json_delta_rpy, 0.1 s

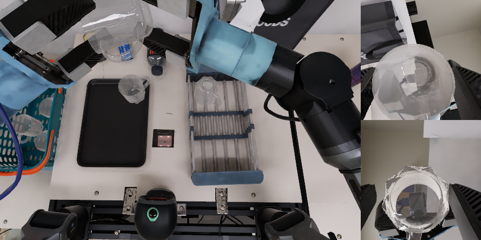R 329 37 597, 43 90 4, 6 1 -100, 79. L 314 92 592, 66 -75 8, -20 -7 98, 75. Camera 108 -28 832, 28 1 -96, 1 -100 -1

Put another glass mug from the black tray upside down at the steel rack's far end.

{"right": {"grip": 0.40}, "left": {"grip": 0.36}}
